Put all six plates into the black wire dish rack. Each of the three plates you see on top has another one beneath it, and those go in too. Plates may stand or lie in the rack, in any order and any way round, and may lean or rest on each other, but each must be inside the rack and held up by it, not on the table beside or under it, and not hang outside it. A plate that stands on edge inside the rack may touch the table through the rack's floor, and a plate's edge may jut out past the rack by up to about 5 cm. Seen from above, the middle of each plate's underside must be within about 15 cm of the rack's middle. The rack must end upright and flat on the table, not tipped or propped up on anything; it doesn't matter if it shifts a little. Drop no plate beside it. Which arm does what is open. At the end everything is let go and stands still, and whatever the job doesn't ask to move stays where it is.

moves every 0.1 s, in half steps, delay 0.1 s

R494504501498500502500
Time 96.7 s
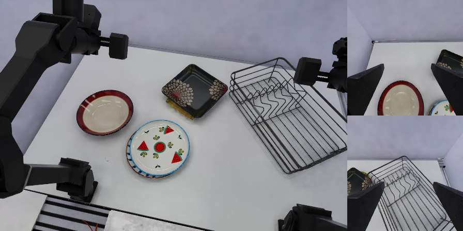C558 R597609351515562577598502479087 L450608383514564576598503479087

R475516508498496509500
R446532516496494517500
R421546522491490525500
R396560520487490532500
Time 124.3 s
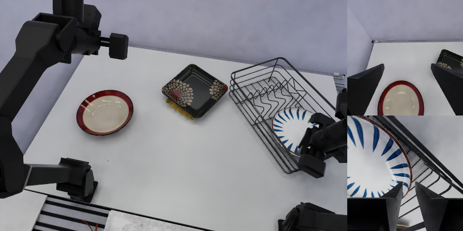C558 R594658319488598512451505413022 L450609383514564576598503479086

R499472496
R499472496
R498474498
R497476497
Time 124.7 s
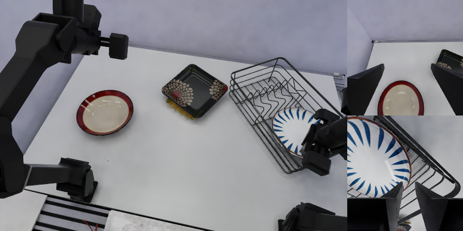C558 R594653319488598512451505413022 L450609383514564576598503479086

R500472498
R500470498
R500474498
R500476498498500500505
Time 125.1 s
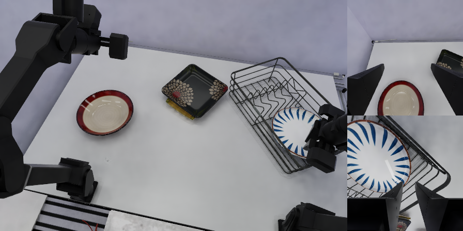C558 R594647319488598513451505413022 L450609383514564576598503479086

R500474500500500500505
R500472498
R500476498
R500486498
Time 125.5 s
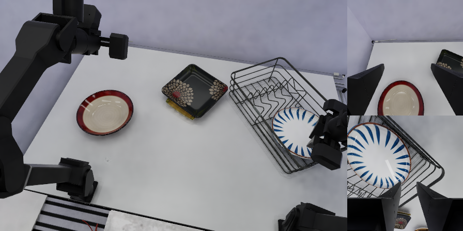C558 R594641318488598513451505413026 L450609383514564576598503479086

hold
hold
hold
R497502505500498500500
R490502527504488499500
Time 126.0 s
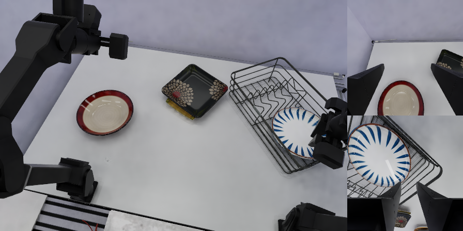C558 R594640319488598513451505413026 L450609383514564576598503479086

R477502554508476498500
R461502583514464497500
R439504604520454496500
R414504618523446495500
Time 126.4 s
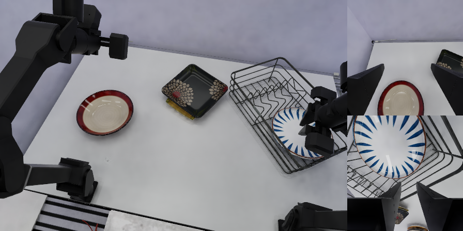C558 R588641330487598517468512406026 L450609383514564576598503479086

R383508625526438496500
R350510624528434498500
R316516613531430499500
R290520595531428503500
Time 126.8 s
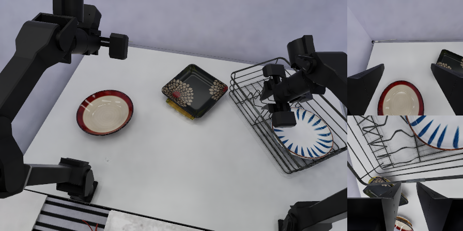C558 R558644357478593529516533407026 L450609383514564576598503479086

R267522567532428505500
R256524535530430507500
R252528503528432508500
R262528474528436508500
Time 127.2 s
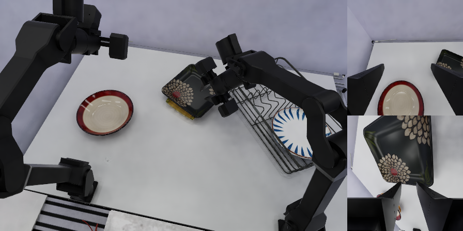C558 R517650365461586532551549430026 L450609383514564576598503479086

R284528451525444509500
R314526440521452510500
R351522437516460509500
R390516447512470508500
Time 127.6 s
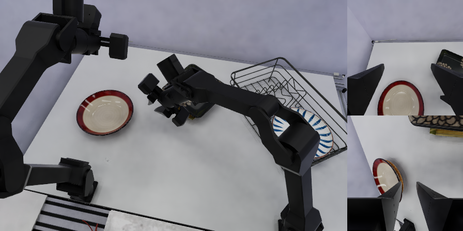C558 R473657354442578526569563465026 L450609383514564576598503479086

R435510468507482505500
R477504489502494502500
hold
hold
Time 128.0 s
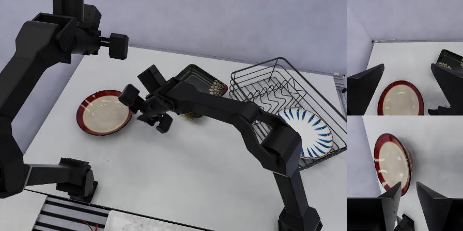C558 R465658350439576523571565472026 L451609383514564576598503479086

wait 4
R492510502
R483516506
R482518504
R485516505
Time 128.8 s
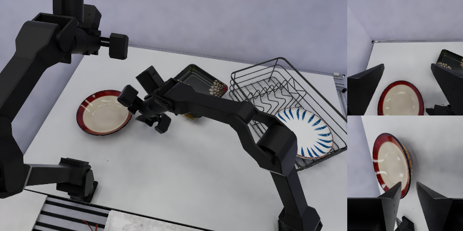C558 R463660350439576523571565472026 L451609383514564576598503479086

R483518506
R485520505
R483518508
R481520506
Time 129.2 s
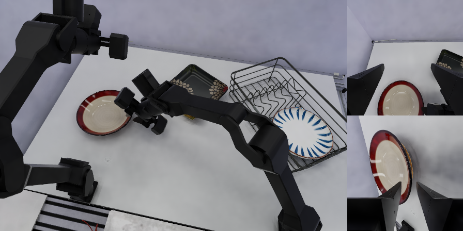C558 R460664352439576523571565473026 L451609383514564576598503479086

R483516506
R489510505
R491510504
R494506501
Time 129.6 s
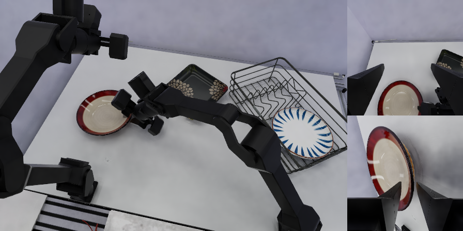C558 R457667352439576523571565473026 L451609383514564576598503479086

R497502503
R498500502502500500474
R500500500502500500474
R500500500500500500489
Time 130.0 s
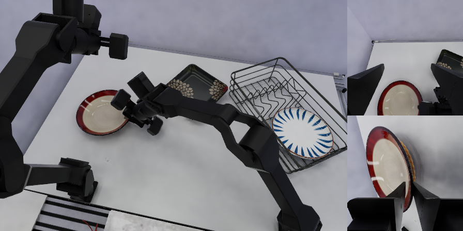C558 R457668353439576524571565473006 L451609383514564576598503479086

R500502500500500500495
R500500500500500500495
R502500500500500500495
R500488500500500502495
R500476500501500506495
R498466500504500507495
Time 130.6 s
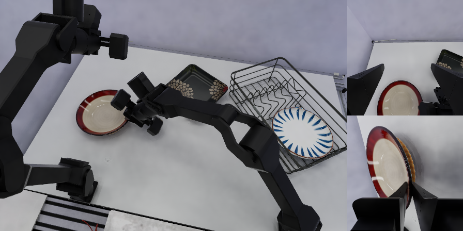C558 R457667353439575524570566473005 L451609383514564576598503479086

R498466500504500507496
R498480500
R498472500504500507497
R498466500504500509497
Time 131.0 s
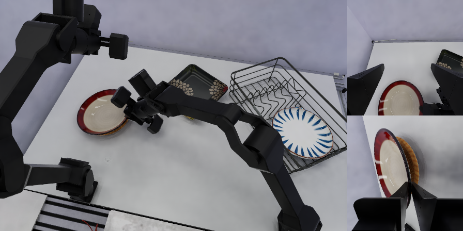C558 R457663353437574525569567473004 L451609383514564576598503479086

R498460500504500509497
R498458502504500509497
R498470500504498507497
R496482501
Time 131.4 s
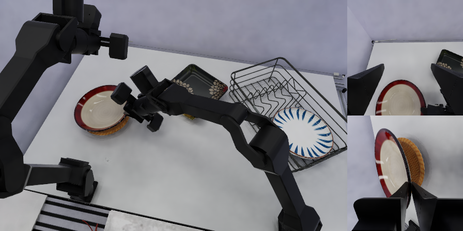C558 R457657353433570526565572475004 L451609383514564576598503479086

R498490500
R497490503
R497490503
R496488501
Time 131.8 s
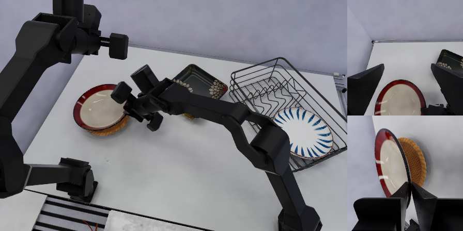C558 R457657353433570526565572475004 L451609383514564576598503479086

R500494500
R498494500
R500498502
hold
